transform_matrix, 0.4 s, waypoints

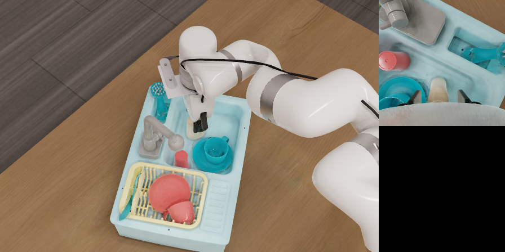R 633 -147 113, 0 0 -100, 86 -52 0, 54. Camera 132 411 1243, 37 -39 -84, -73 -68 0
matrix: 0.518 0.856 0.002 0.633 0.856 -0.518 0.001 -0.147 0.002 0.001 -1.000 0.113; gripper: 0.054

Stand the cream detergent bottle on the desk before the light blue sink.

matrix: 0.517 0.856 -0.001 0.632 0.856 -0.517 0.000 -0.146 0.000 -0.001 -1.000 0.102
